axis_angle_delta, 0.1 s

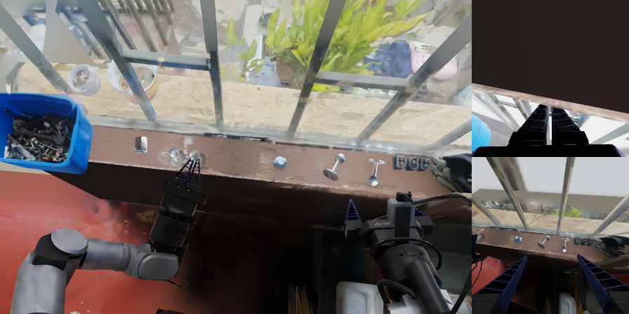R 436 -317 191, 78 21 -59, 28 -96 2, 103. L 477 106 29, 97 -13 18, 13 99 0, 9. Camera 240 -55 1071, 25 6 -97, 22 -97 0

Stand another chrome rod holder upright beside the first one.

left position: 0.0 0.0 -0.4; rotation: 0.59 0.57 -0.58 0.2; gripper: 0.0
